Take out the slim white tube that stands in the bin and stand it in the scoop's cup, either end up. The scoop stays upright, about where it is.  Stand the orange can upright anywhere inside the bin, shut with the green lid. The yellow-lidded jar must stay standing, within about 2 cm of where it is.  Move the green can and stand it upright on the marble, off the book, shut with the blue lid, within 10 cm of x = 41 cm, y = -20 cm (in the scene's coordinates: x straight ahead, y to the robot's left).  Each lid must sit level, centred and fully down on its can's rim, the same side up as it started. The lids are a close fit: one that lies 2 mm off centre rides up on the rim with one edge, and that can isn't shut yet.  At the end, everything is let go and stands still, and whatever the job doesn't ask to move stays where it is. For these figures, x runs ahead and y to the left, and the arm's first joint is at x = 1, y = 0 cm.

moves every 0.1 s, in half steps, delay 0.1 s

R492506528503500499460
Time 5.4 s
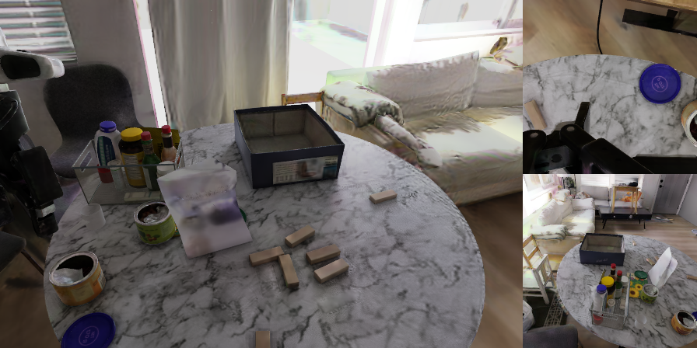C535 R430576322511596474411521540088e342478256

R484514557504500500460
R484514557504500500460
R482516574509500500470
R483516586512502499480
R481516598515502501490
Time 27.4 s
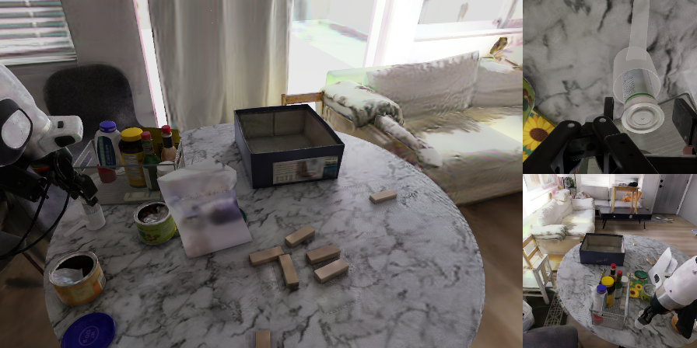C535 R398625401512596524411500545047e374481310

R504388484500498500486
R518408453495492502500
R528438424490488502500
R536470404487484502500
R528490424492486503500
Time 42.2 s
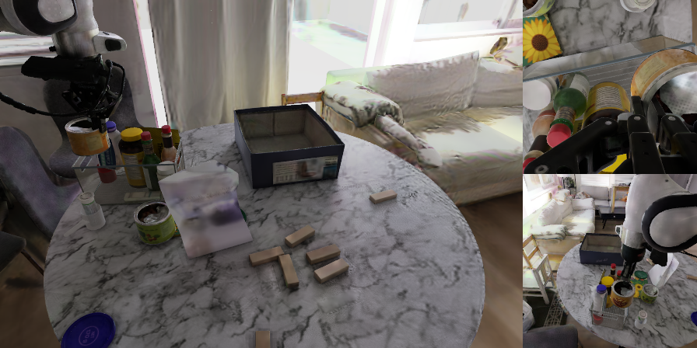C535 R407592424497600501401497515009e376485316

R507514513497506492491
R505514512499506493491
R505508512499504493491
R506502510499504493491
R505498507497504492491
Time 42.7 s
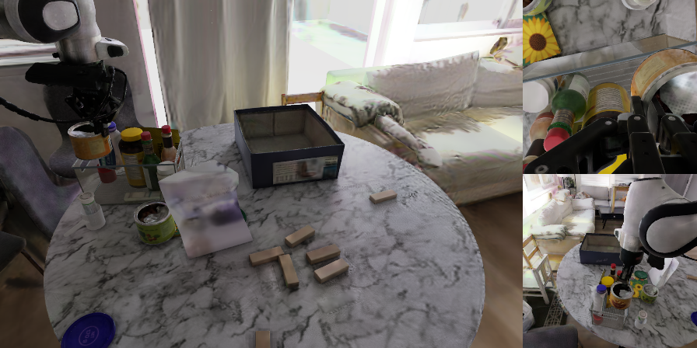C535 R407596425497600501401497516009e377486317

R505496507497504492491
R505494507497504492491
R505494507497504492491
R503494506498504495491
R503496506
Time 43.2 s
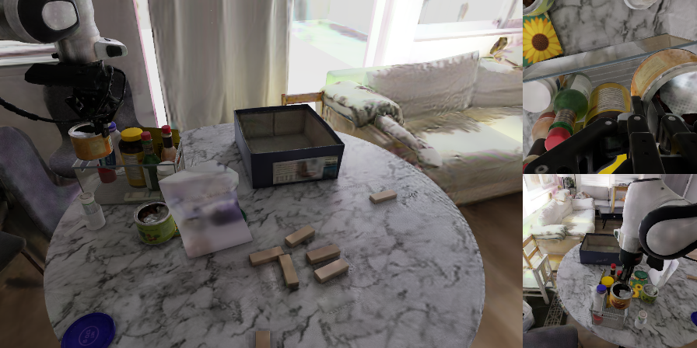C535 R407595425499600500401499516009e377486317

R505498503
R506500501
R505500498
hold
hold
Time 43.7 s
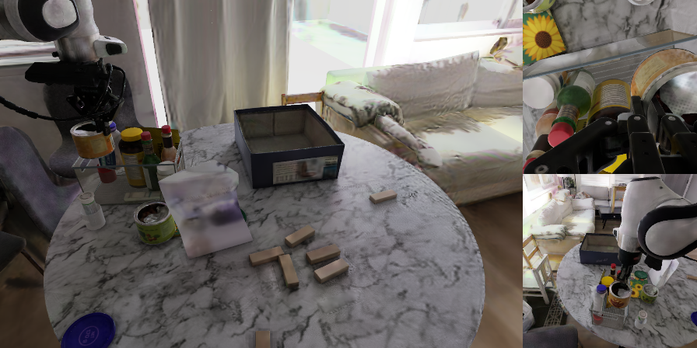C535 R408595426500600501402500518009e377486318

R497500496
R497498496
hold
hold
hold
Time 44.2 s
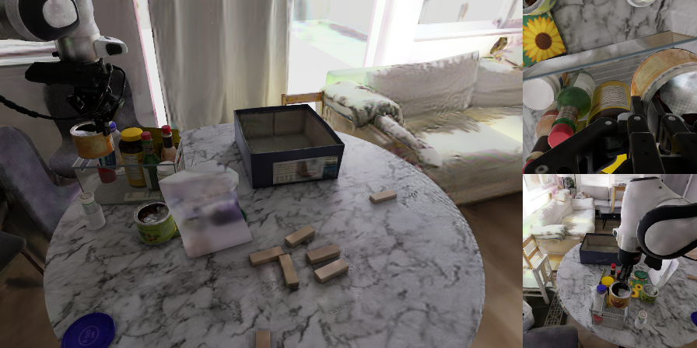C535 R408595426500600500402500518009e377486319

hold
R501510507
R501522516
R501540519
R504554522
R505564521
R506568519
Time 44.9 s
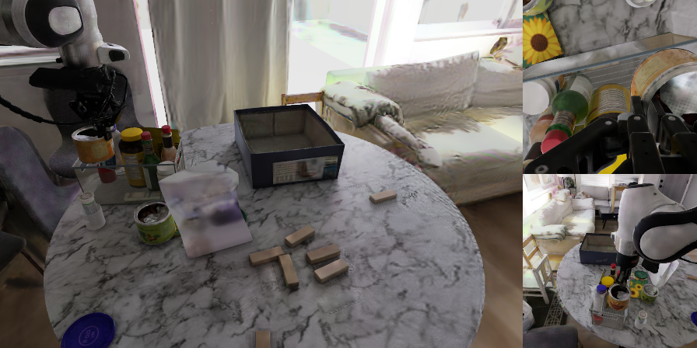C535 R407600427499600498402500517009e378488321

R505570516
R502576510
R500576509
R501572507
R500568504
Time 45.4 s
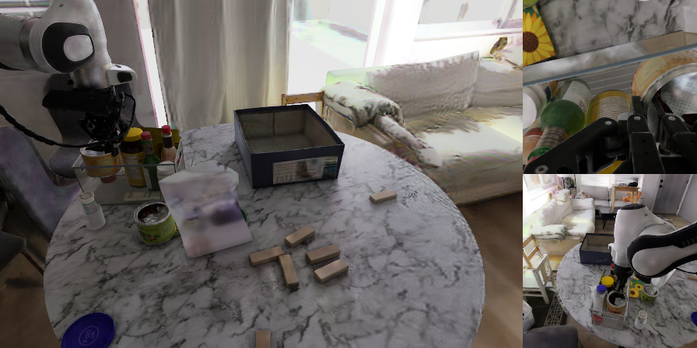C535 R408612428499600497401499517009e380493326

R501566503505502498491
R502562501505502498491
R502554501505502498491
R502540501505502498491
R502532501505502498491
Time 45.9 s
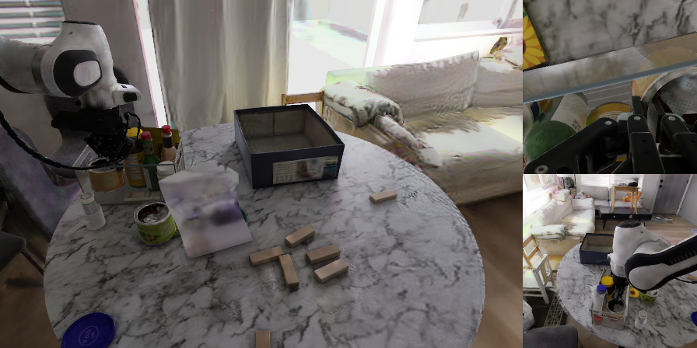C535 R408623428499600497401499517009e382497330

R500528500506502497491
R500524500506502497491
R499524497
R499518497
R499518497
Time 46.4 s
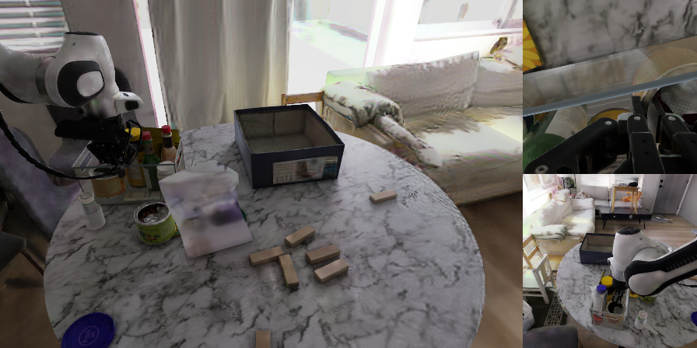C535 R408628428499600498401499517009e383499332

R500520500
R500522500
R500518500
R500512500
R500506500
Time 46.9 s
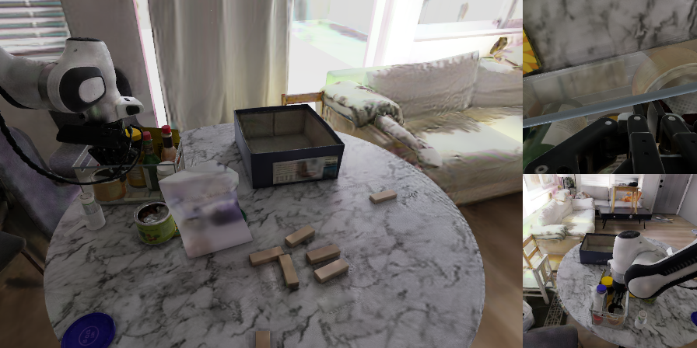C535 R408630428499600498401499517009e383500333

hold
R498504499
R497502496
R497502494
R497502492
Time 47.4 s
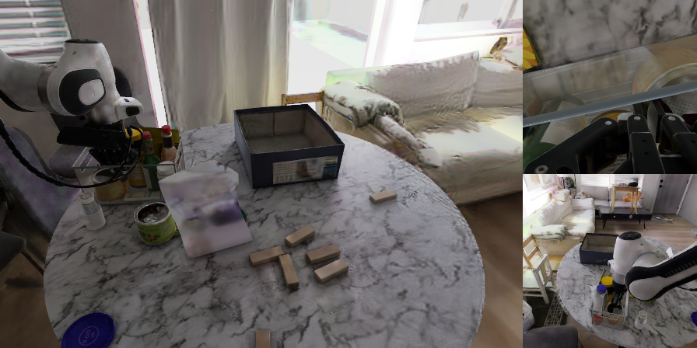C535 R409631429500600500402500518009e383500333

R497502492
R497502492
R497502492
R498502495
R498502495
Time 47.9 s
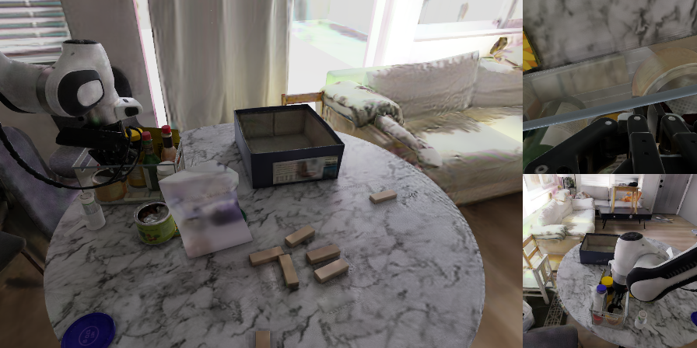C535 R408631429500600501402500518009e383499333

R497502496
R499502497
R499502497497500501514
R499500497497500501514
R499500497497500501514
R501496503500500500506
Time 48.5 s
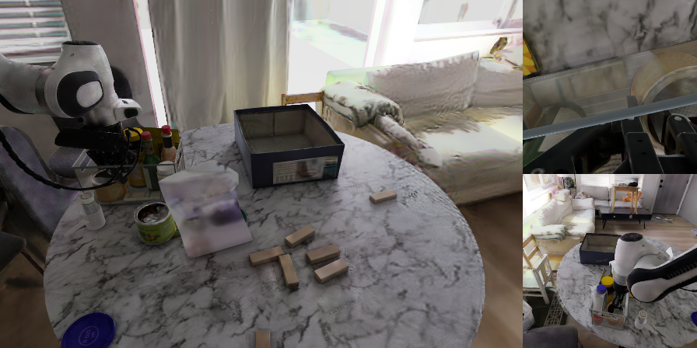C535 R408632427500600500402500518020e383499333

R504492509
R503492511
R503492511
R504492509
R503494506
R501498503
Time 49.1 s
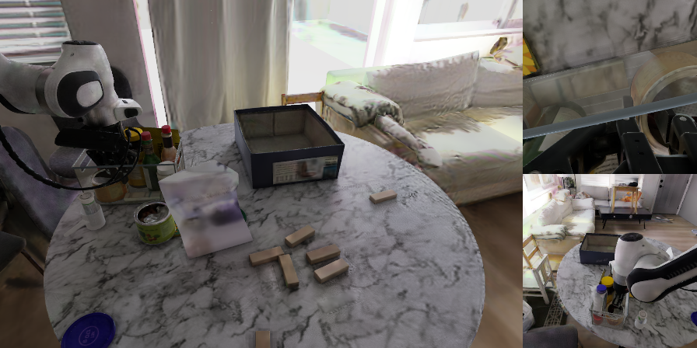C535 R408631428500600500402500518023e383499333

hold
R499484497
R498468495
R498448495
R497434494
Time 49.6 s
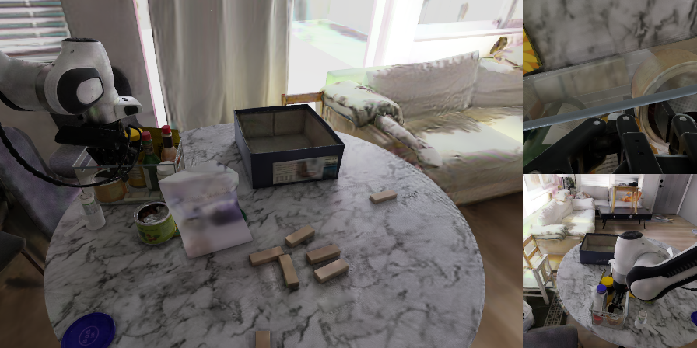C535 R409629428500600500402500518023e383498332

R495418493
R494410495
R497408492501500503540
R503410490500500504540
R524438472497494505540
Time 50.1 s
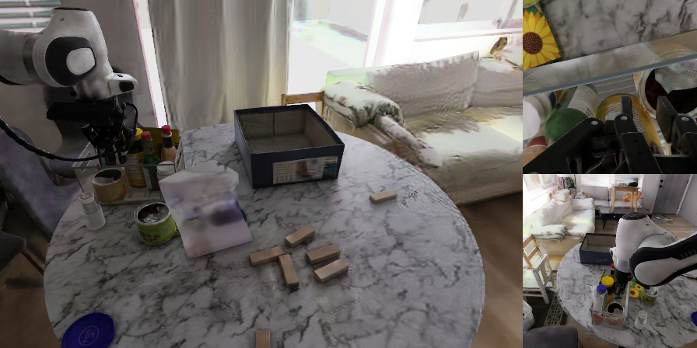C535 R410614428502600499402503518030e381493326

R544464455497488505540
R559488443496484507540
R567504436495482506534
R568512434495482506525
R567514436495480506516
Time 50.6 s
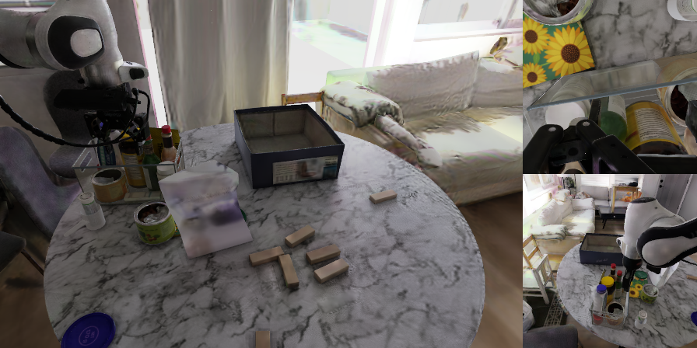C535 R421608420503600496401503513076e382490322

R543510452497484505507
R546514459497484505500
R552518461495482504500
R567524458495480504500
R554522470496484503500
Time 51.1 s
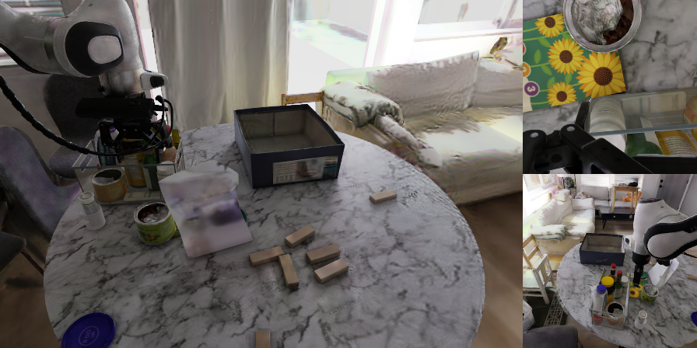C535 R433610411502600492400502503088e385490320

R560534479496482503500
R566542487496480503500
R578552493495478502500
R564544499496484503500
R569548506496484503500
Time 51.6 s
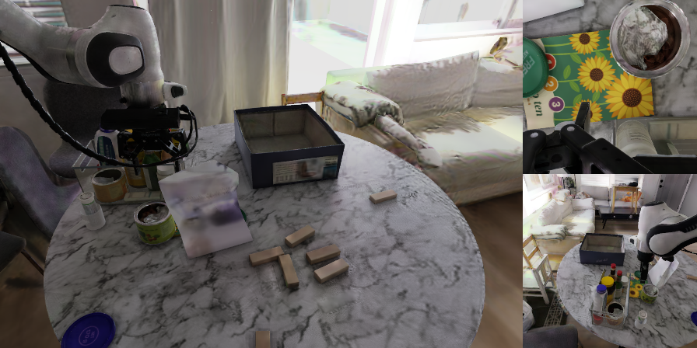C535 R445615406503599488400502495088e390493322

R573550511496482503500
R583554514495480502500
R565544514496484503500
R569550518496484503500
R572554522496484503500
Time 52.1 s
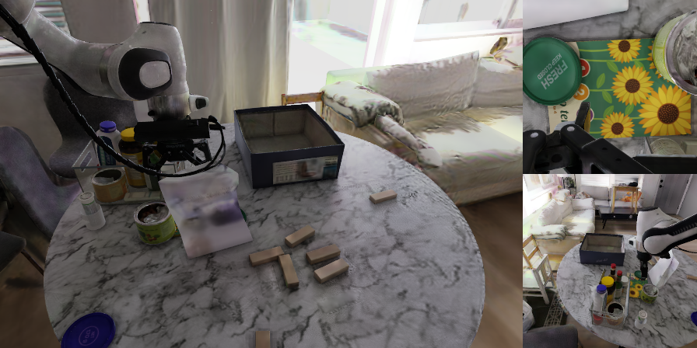C535 R455621406504599486401502488088e396500326

R582560525495482502500
R566552521496486503500
R567558523498486504500
R566560525498488504500
R568560526498488504500
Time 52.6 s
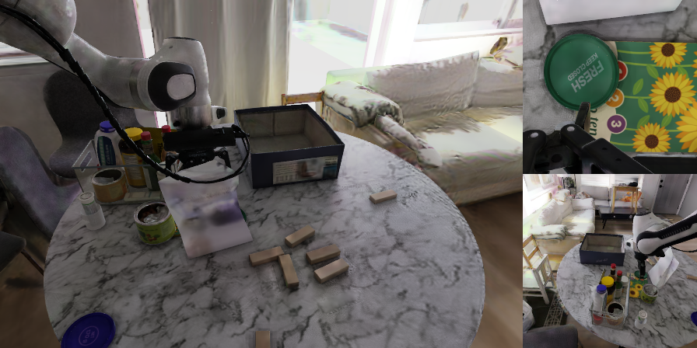C535 R466628407505598483402501482088e402509331

R560554524498490504500
R549554523501492503500
R539552520501494503500
R532548517501494503500
R527544514503494504500
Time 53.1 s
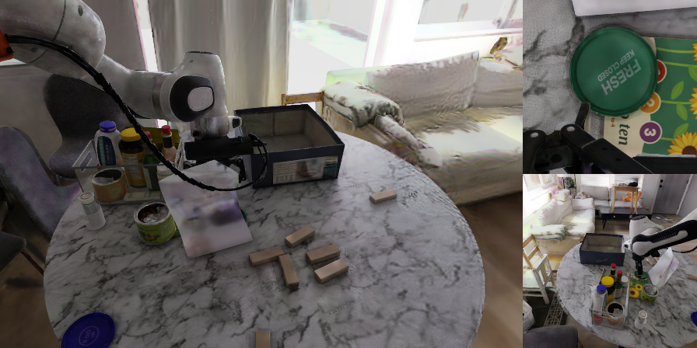C535 R474635410505598481402501479088e406519335

R522538509503494504500
R519536507503494504500
R513534505
R511534506
R509534505
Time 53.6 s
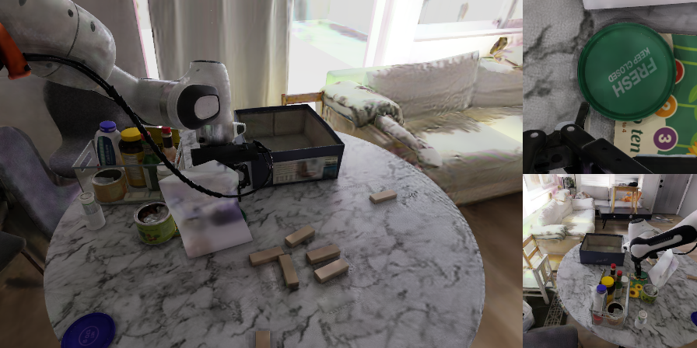C535 R476640411505598481402500479088e408524336

R509528505
R509524505
R511520506
R510518507
R510516507
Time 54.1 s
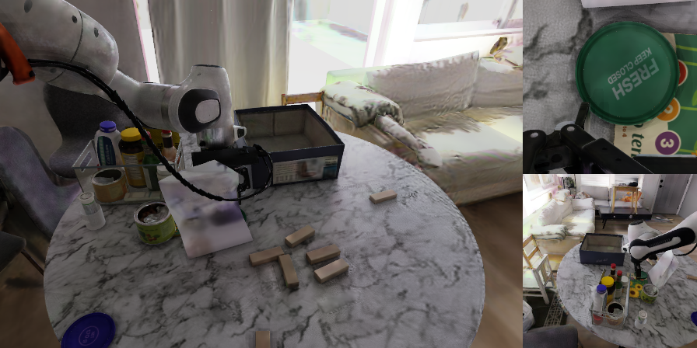C535 R476641411504598480402500479088e408526336

R509516505
R507516504
R504512505
R503508508
R500502509
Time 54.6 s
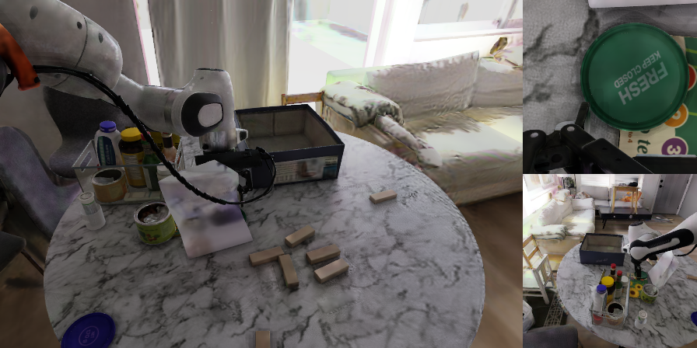C535 R478643410504598481403500477088e409527336

R497498505
R498498504
hold
hold
hold
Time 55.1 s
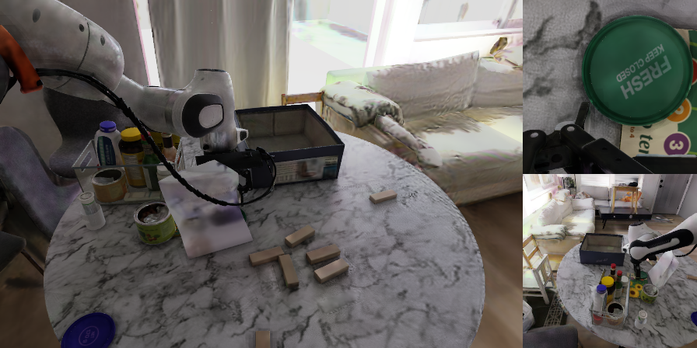C535 R478644412504598482403500476088e410528336

hold
R503498499500510504500
R507496499497518510500
R509496500498528517500
R509498505497536523500
R507502508498534521500
R505504512499530520500
R502506514497528519500
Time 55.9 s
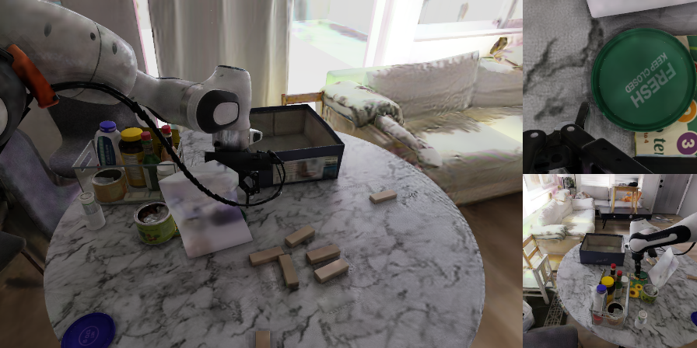C535 R481642410494598481401492490088e413534336

R494504515499522515500
R492504516499516511500
R488504514499510506500
R485502512499508506500
R483498511499506506500
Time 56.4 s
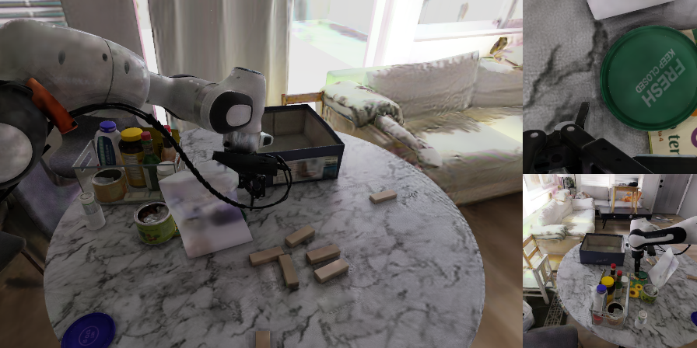C535 R483643411487597482401487498088e416543336

R482498509499506506500
R486498506
R491500504
R495500502
hold
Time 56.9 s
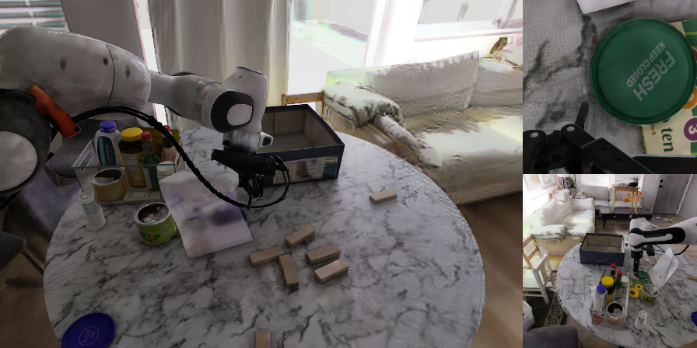C535 R481643412484597482401484501088e416545337

hold
hold
R502500496
R502500496
R502500496
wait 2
